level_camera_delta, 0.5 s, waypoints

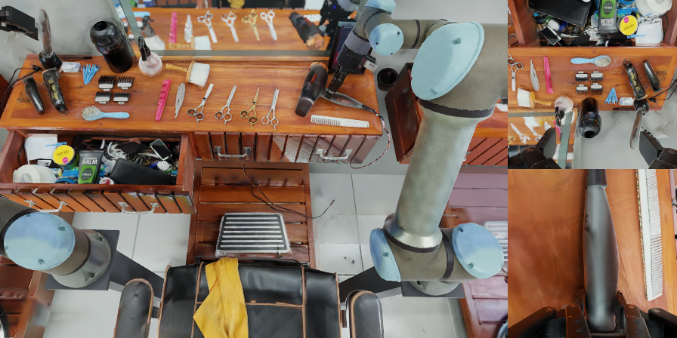R 280 897 731, -29 92 -28, -33 -37 -87, 35. L -487 502 552, 2 88 48, -100 0 3, 88. Camera 925, 2 90 44, 100 -2 0

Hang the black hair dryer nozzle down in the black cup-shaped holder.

R507470487503504498465
